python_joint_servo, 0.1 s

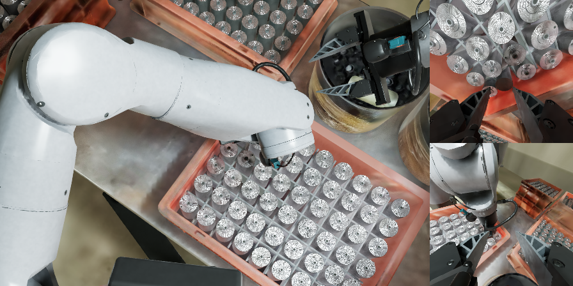R joints 35 -37 -53 -81 73 -29 72, 412 -162 302, -12 80 -59, 92 32 24, 48. L joints -20 -97 37 -92 -21 27 -56, 381 -59 118, 28 13 -95, -44 90 0, 40. Camera 69 -32 999, 29 3 -96, 11 -99 0
right.servo_j([0.603, -0.641, -0.928, -1.419, 1.267, -0.506, 1.260])
right.gripper.move(0.048)
left.servo_j([-0.345, -1.690, 0.649, -1.607, -0.361, 0.463, -0.977])
left.gripper.move(0.040)

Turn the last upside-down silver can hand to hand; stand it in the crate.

right.servo_j([0.604, -0.660, -0.941, -1.411, 1.288, -0.512, 1.251])
left.servo_j([-0.346, -1.684, 0.651, -1.610, -0.360, 0.459, -0.975])
